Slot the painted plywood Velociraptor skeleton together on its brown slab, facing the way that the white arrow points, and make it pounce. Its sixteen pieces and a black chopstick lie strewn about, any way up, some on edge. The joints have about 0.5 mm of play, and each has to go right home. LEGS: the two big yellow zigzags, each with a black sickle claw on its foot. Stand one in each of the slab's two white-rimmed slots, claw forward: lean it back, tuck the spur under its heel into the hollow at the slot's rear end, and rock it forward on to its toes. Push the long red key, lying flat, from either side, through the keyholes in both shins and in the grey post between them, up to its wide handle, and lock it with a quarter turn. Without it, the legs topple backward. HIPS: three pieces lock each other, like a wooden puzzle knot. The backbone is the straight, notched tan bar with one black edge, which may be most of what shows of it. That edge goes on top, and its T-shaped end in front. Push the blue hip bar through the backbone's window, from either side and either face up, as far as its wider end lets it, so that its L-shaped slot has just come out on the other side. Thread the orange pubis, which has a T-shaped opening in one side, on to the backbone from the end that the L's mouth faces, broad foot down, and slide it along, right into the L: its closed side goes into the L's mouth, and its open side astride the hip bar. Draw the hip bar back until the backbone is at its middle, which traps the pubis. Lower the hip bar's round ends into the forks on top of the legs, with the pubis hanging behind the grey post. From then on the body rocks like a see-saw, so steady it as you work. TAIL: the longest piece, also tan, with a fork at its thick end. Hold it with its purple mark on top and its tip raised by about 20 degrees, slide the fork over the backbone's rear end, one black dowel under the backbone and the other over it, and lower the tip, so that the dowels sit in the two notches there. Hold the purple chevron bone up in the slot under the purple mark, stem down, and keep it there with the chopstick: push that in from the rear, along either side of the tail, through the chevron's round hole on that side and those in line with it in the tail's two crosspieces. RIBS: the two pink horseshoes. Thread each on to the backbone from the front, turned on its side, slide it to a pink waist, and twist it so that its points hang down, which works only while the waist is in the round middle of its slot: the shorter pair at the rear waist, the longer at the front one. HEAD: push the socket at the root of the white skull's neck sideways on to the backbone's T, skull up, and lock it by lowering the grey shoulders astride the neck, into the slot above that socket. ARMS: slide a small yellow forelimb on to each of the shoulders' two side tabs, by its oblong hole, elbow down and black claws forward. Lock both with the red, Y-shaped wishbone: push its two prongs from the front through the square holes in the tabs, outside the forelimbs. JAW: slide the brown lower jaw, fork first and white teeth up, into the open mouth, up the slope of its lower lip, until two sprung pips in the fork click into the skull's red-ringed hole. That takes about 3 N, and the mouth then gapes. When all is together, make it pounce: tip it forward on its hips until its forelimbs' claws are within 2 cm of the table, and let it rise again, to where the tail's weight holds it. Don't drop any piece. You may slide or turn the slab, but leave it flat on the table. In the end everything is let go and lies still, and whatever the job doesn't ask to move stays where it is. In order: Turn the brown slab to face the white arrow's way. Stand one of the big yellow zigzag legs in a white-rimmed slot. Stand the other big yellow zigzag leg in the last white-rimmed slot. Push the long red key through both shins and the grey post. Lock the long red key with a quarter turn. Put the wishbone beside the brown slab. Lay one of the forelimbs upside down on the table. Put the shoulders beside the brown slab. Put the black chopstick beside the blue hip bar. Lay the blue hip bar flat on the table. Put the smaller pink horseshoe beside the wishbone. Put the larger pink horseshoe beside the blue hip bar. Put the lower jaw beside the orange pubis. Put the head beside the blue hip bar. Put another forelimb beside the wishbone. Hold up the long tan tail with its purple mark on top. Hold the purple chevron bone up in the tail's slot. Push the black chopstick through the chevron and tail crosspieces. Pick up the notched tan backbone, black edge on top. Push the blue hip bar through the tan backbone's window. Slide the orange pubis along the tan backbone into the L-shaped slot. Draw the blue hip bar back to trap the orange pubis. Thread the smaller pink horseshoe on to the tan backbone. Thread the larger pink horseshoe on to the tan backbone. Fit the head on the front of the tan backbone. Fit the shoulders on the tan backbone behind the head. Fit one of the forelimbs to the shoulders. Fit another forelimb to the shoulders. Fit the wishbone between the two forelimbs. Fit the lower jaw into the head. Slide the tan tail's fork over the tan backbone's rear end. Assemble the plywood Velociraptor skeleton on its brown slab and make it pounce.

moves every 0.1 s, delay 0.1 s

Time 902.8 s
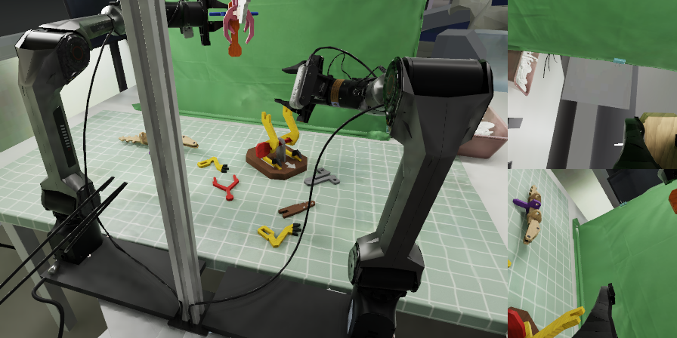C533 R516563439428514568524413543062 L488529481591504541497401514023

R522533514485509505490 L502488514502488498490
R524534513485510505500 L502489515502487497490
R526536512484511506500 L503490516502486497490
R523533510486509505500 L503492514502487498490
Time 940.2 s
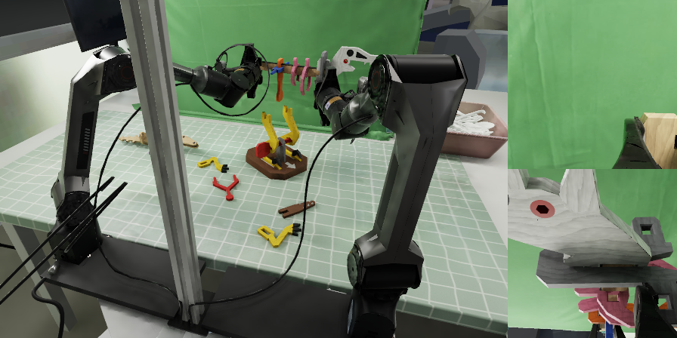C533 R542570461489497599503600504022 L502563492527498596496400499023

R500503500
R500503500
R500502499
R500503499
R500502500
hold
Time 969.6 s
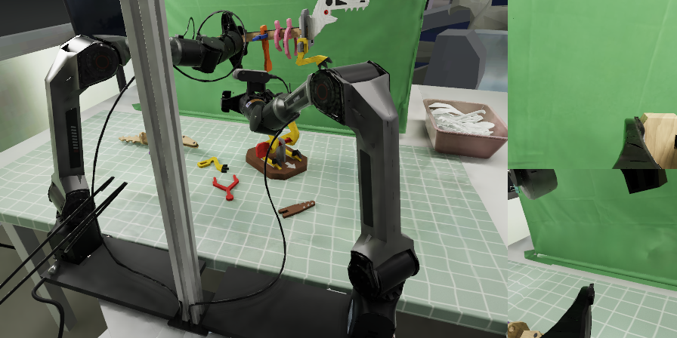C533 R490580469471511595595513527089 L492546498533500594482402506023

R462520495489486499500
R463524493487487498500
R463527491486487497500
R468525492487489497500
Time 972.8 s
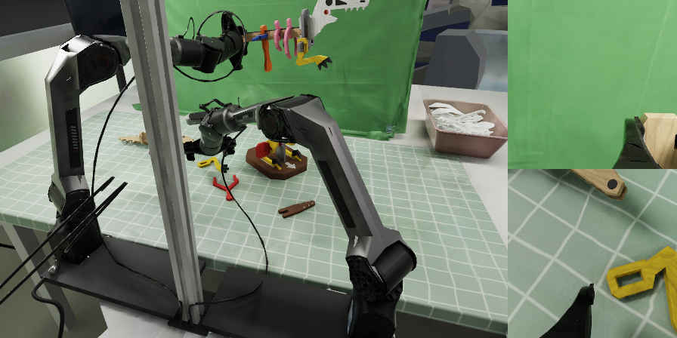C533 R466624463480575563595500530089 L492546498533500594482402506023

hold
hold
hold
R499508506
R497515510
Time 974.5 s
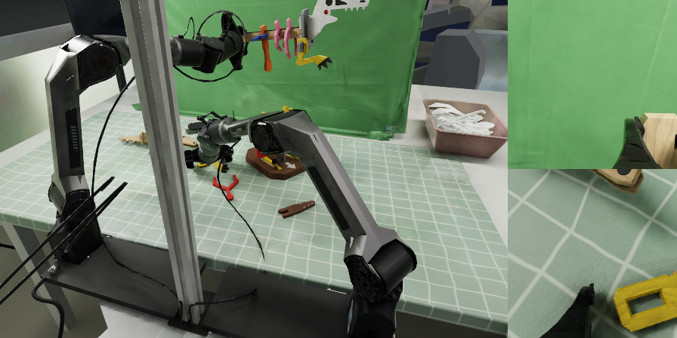C533 R464634468481575563595499530089 L492546498533500594482402506023

R501502502
R501502502
R501502502
R501502502
R501502501
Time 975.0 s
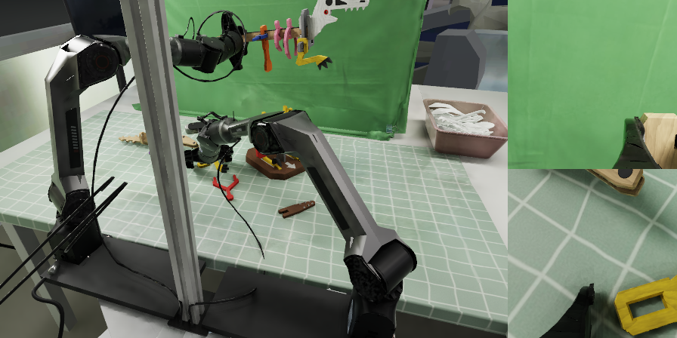C533 R464634469480575564595500530089 L492546498533500594482402506023

R501502501
R501502500
hold
hold
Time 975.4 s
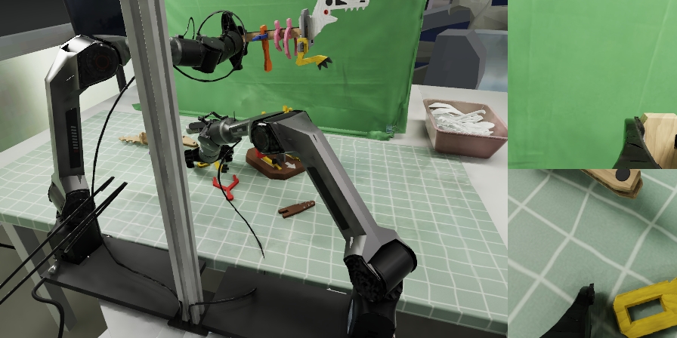C533 R464634469480574564595500530089 L492546498533500594482402506023

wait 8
R500501499500500500460
R500501499500500500460
R500501499500500500460
R500501499500500500460
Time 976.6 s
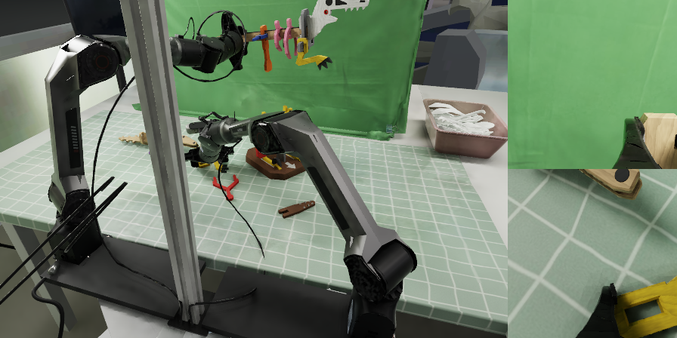C533 R464634469480574564595500530064 L492546498533500594482402506023

R500501499500500500460
R500501499500500500460
hold
hold
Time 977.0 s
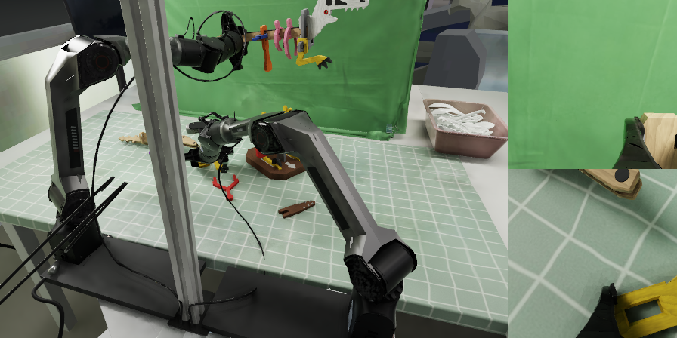C533 R464634469479574564595500530064 L492546498533500594482402506023

hold
hold
R499488499 L505508502497504502490
R499474498 L510516505494508504490
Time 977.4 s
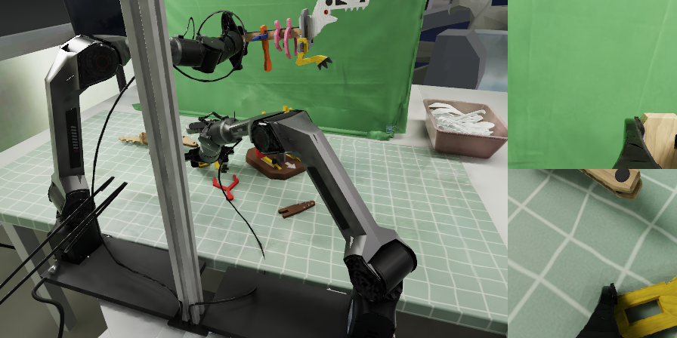C533 R464634469479574564595500530064 L492546498533500594482402506023

R496480497501495502490 L515521506492511505490
R493485499505490505490 L517522506491513506490
R495486492506487505490 L519522505492515505490
R500483485506487503490 L520521503493516505490
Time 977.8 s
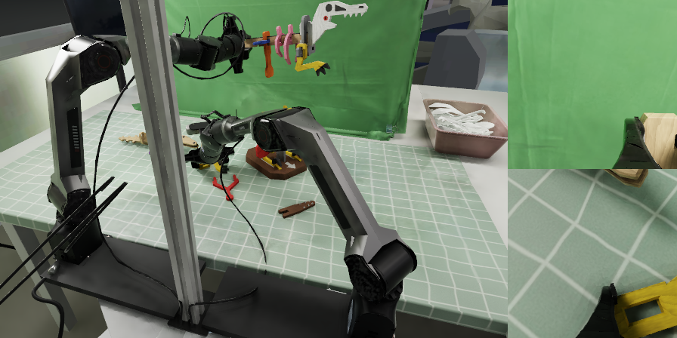C533 R464634467476575562594501535064 L496551499544509590487402516023

R504484482506486497490 L519518501494516504490
R507485485508484493490 L519515499495517503490
R505484484507486493490 L518514497495517503490
R503484480504489495490 L517513496495518502490
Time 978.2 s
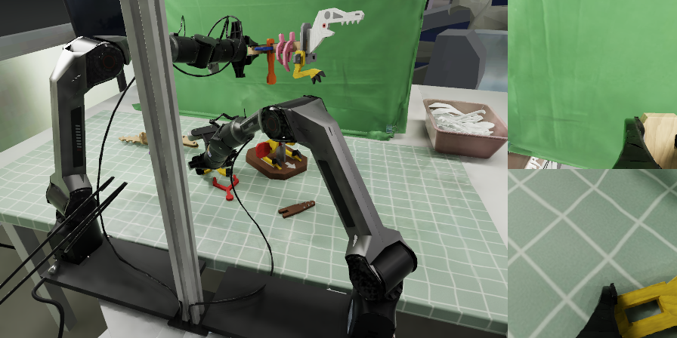C533 R466634460469574560587497549064 L501555499558517580494403525023

R501485476501495498490 L515513494496518502490
R499485473499498500490 L514511493497518502490
R497484471498499501490 L513508492497518500490
R497482471498499500490 L512505491497518499490
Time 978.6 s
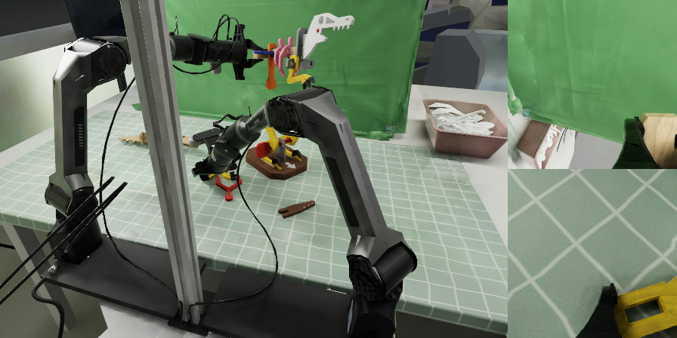C533 R469634451470577556584494553064 L505558498571521567501404529023

R494475472500497502490 L511502488499518498490
R490469473502495504490 L511500487500518497490
R490462472503495508490 L509498487501517497490
R491457471503496511490 L508497488501515496490
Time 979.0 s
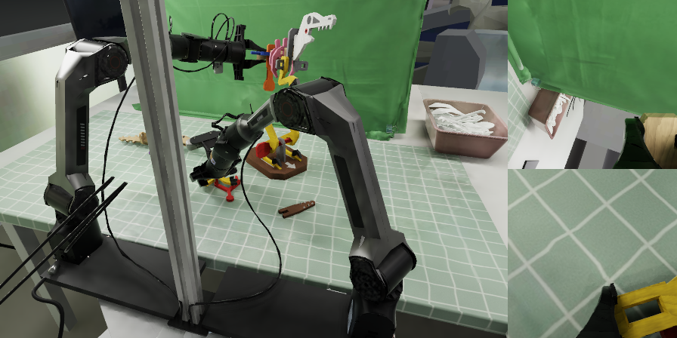C533 R470630441468579553583495556064 L507558494582520553504405530023

R492456473504496512490 L506497489501513496490
R502457476503501513490 L506497488501512496490
R510457479502505515490 L505497488501512496490
R516458482501508515490 L504498488501512496490
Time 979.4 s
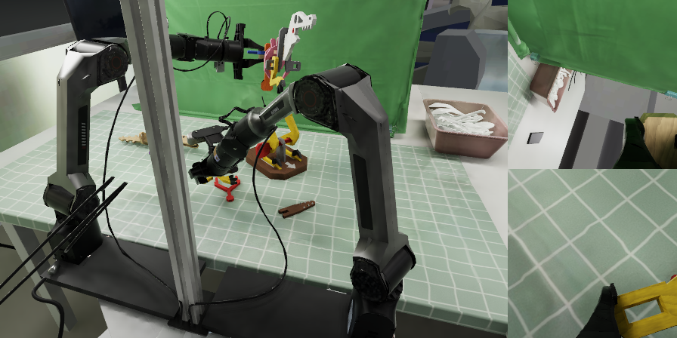C533 R471621431460575553582503557064 L508556491589517542505404528023

R524465492500511512490 L504501484500513497490
R532473502499514509490 L505505480500514497490
R532480507499513507490 L505506480499513498490
R535483511498516506490 L505511476498514498490
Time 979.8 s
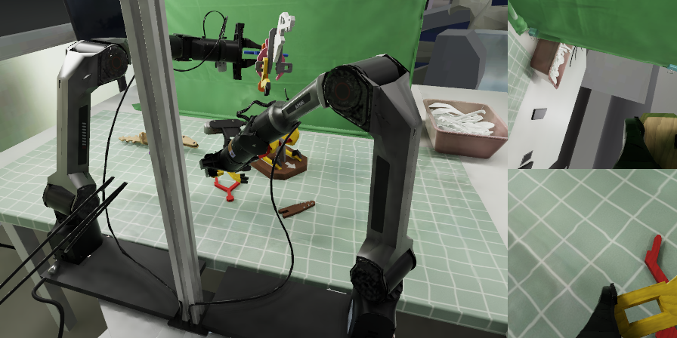C533 R479614427459573556588514545064 L509555486594514530506403525023

R537483514497518505490 L505516472496515499490
R528484513498515505490 L504516477496512500490
R531485512498516505490 L503511486497508499490
R535486512497518505490 L502507494498504499490
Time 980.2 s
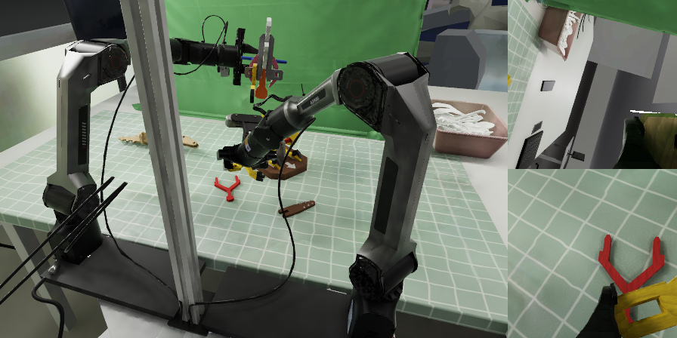C533 R491613429467574559594519529064 L510558478598514517509404526023

R527486510498515504490 L501506498
R530486508497516504490 L501506499
R533486507496518506490 L501506499
R539486506494520507490 L501506499
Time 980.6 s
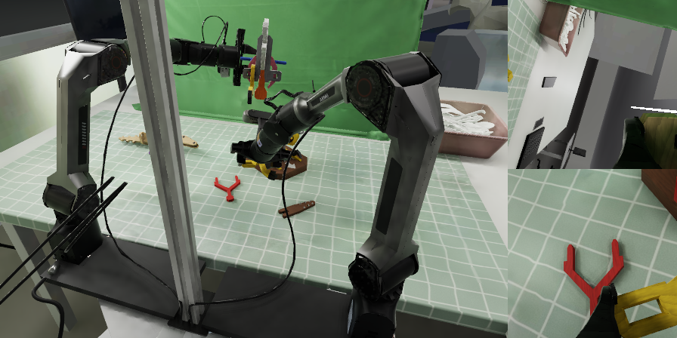C533 R501612431475576560597523511064 L510558478598514516509404526023

R539487503493521508490 L501505499
R535488499492520509490 L501503500
R531488497491519510490
R527488494491518511490
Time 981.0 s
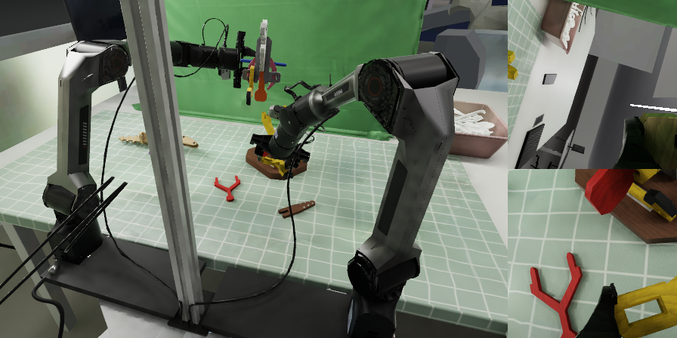C533 R514611431483580557594531484064 L510559478598513515509404527023

R523487493491517513490
R517483494492515514490
R513481494492514516490
R508478494493513518490
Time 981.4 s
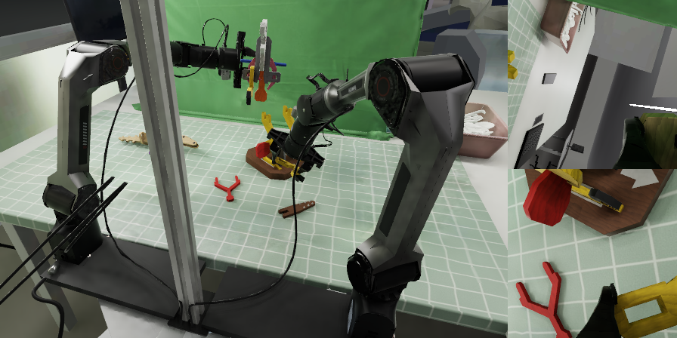C533 R522611427483586549584539461064 L510559478598513515509404527023

R504475495494512519490
R500471497496510520490
R497469498497509521490
R494464500499508522490
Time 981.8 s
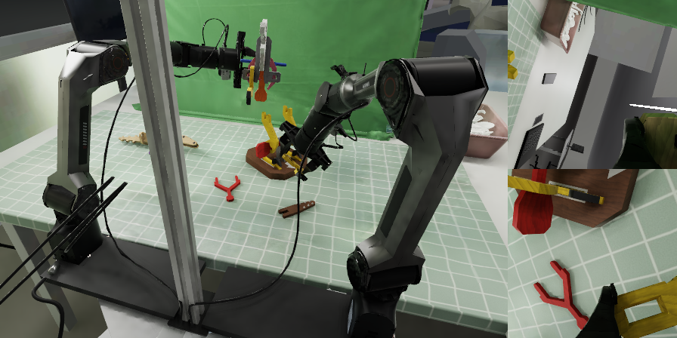C533 R524608423474586543567548444064 L510559478598513515509404527023

R492461501500508523490
R491456504502507524490
R490453505504506524490
R490449506506505525490
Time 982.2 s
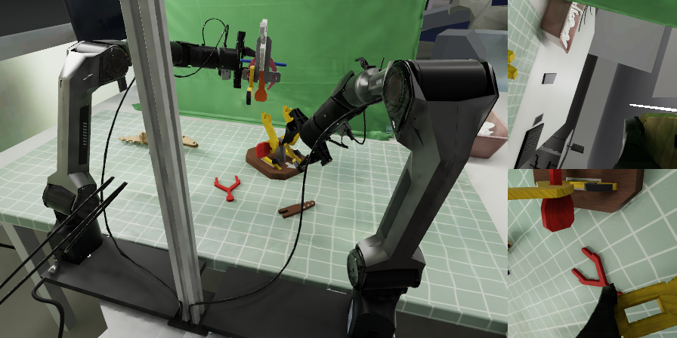C533 R523600422458580543546560434064 L510559478598513515509404527023

R491446507508504524490
R492442508510503524490
R493439508511503524490
R495437508513502523490
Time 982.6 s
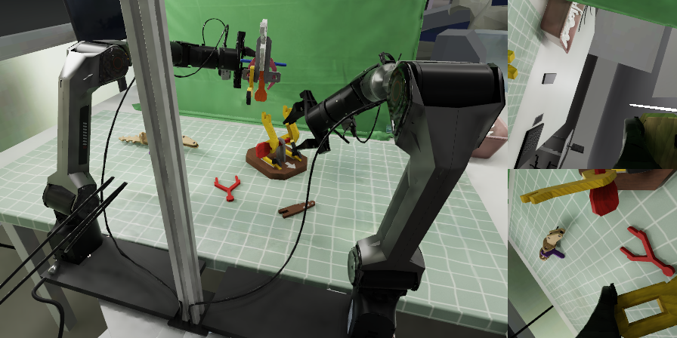C533 R521588424443565550523571434064 L510559478598513515509404527023

R496437507514502521490
R497448505512501515490
R498452504512500513490
R499456503512500511490
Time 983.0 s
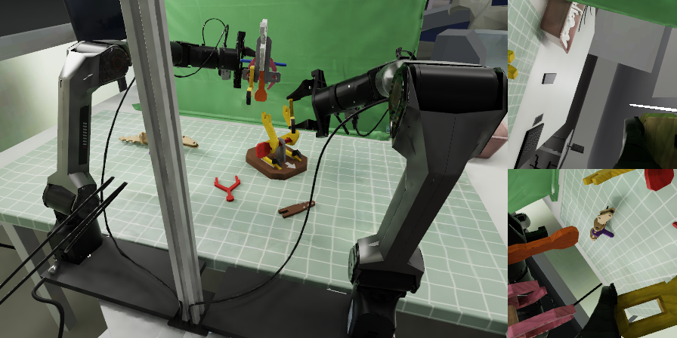C533 R520575427434548558504579439064 L510559478598513515509404527023

R500457502512500510490
R499460501511500508490
R499464500510499506490
R499470500509499504490
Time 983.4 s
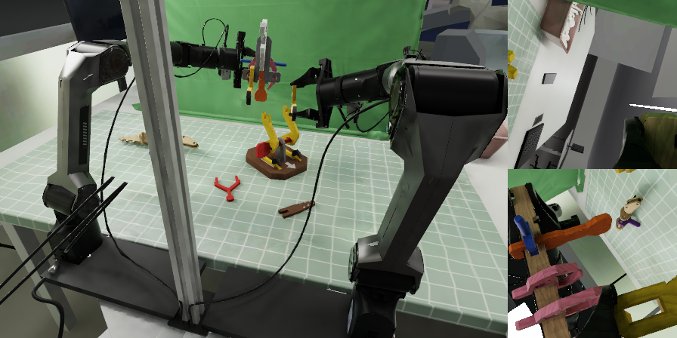C533 R521567428431537562494582443064 L510559478598513515509404527023

R495474500508499503490
R492476499508499502490
R490477499507498501490
R489478500507499501490
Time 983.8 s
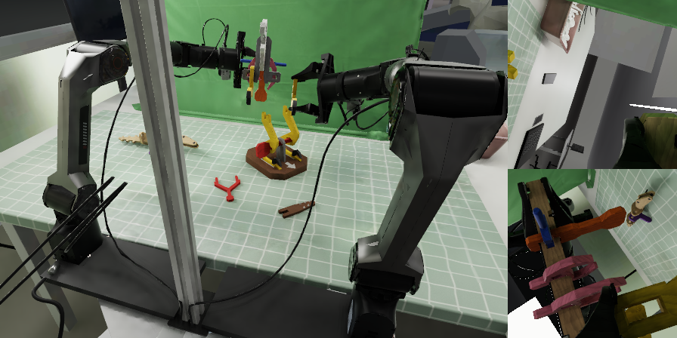C533 R520564428430534563491583445064 L510559478598513515509404527023

R489479501507499501490
R492479501507500501490
R495481501506500501490
R496482500506500501490
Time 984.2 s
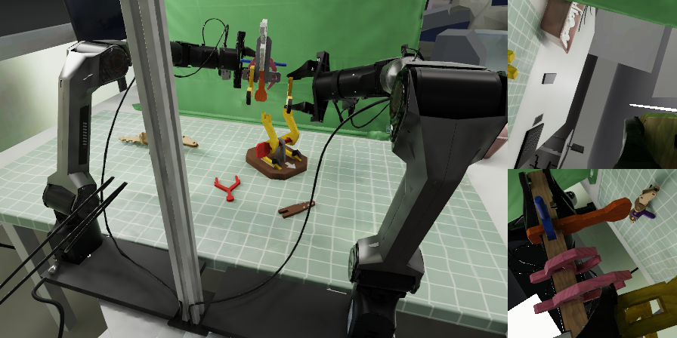C533 R518563428429532563490584446064 L510559478598513515509404527023

R497483500506499500490
R497483499506499500490
R497483499505499500490
R497485499505499500490
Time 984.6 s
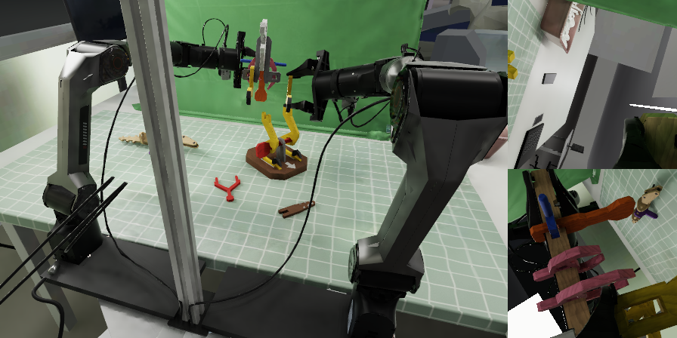C533 R518562428430531564490584447064 L510559478598513515509404527023

R498489500503499500490
R499495500
R499498500
hold
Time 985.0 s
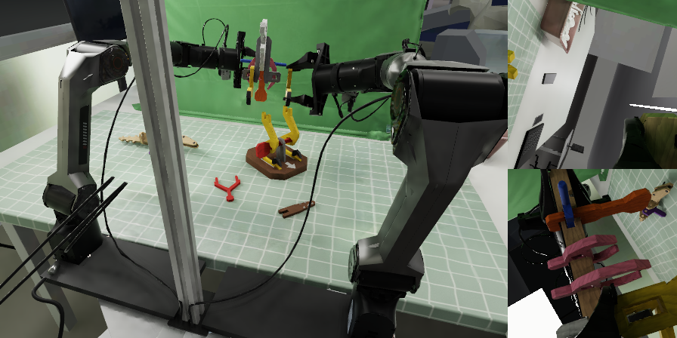C533 R517559428429529565490586450064 L510559478598513515509404527023

hold
R497501498501500500490
R494501497502501501490
R494502497503502501490
R495504499
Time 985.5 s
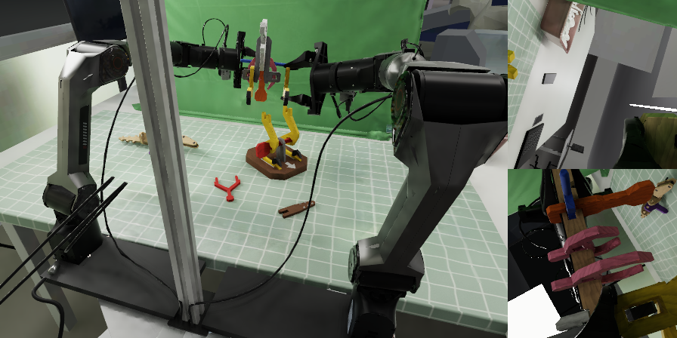C533 R516558427428527564490587452064 L510559478598513515509404527023

R496504501
R498504502
R500504501
R501505501
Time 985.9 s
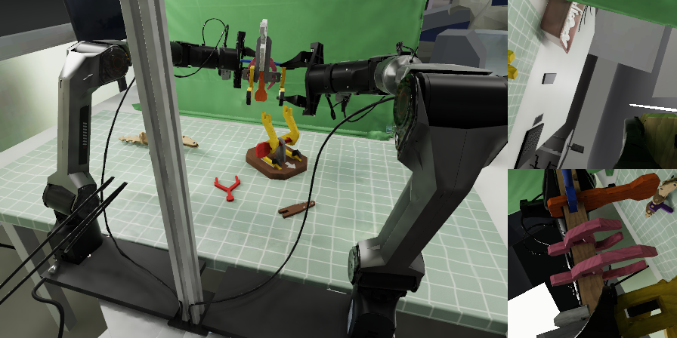C533 R514558427429526566490588454064 L510559478598513515509404527023

R502505501
R502505501
R502505501
R502504501
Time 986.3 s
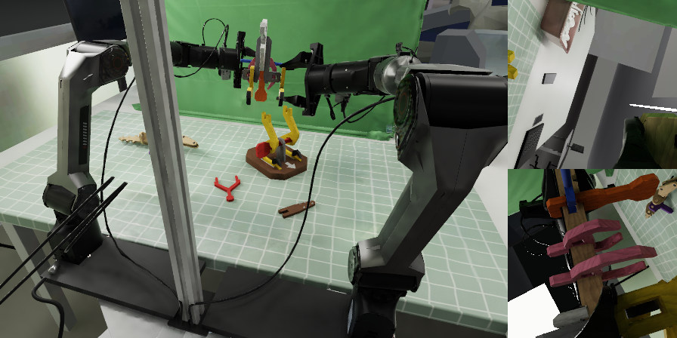C533 R514558427429526566489588454064 L510559478598513515509404527023

R501502500
hold
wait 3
R497500501
R495500501
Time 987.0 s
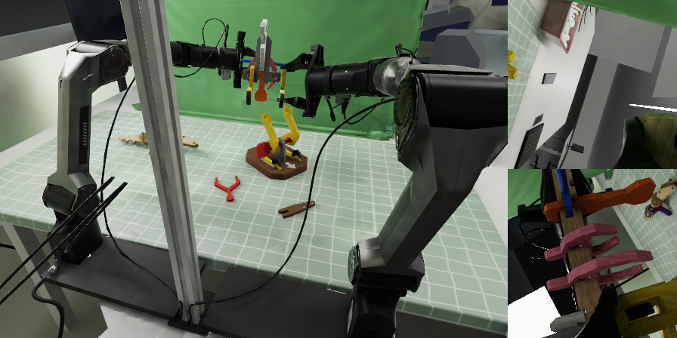C533 R514559428430527566489588453064 L510559478598513515509404527023

R493499502501499500490
R493499502
R495500501
R498500502
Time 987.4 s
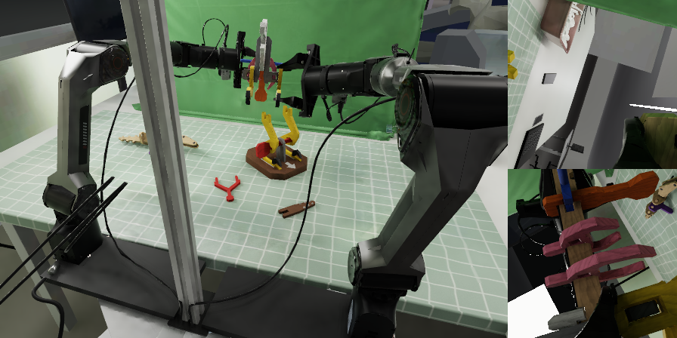C533 R512559428430526566489588454064 L510559478598513515509404527023

hold
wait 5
R497501501
R494500501
R492499502
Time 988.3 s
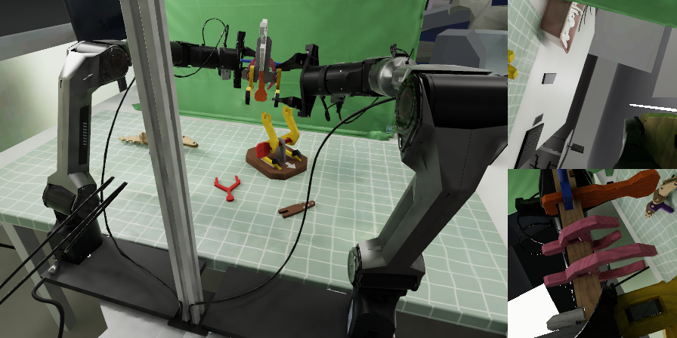C533 R511559428429526566489588454064 L510559478598513515509404527023

R492499502
R492499502
R492499502
R494499502
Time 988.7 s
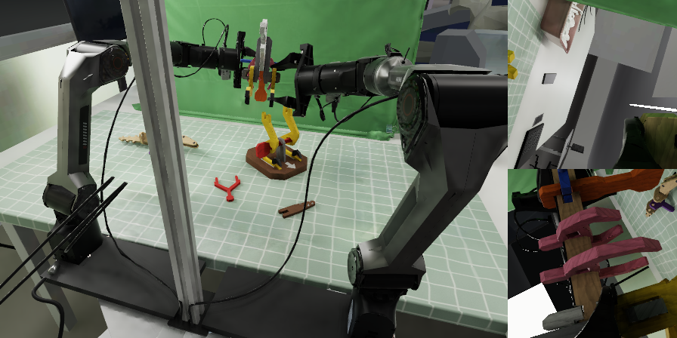C533 R509559428429526566490589455064 L510559478598513515509404527023

R497499501
hold
hold
hold
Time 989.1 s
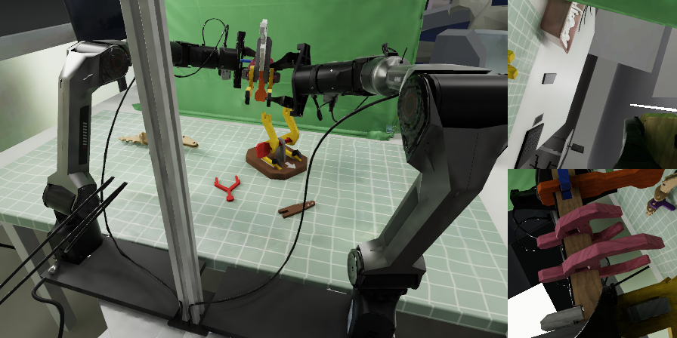C533 R507558428429526566490588454064 L510559478598513515509404527023

R498500501
R497500501
R497500501
R496499501
R497499501
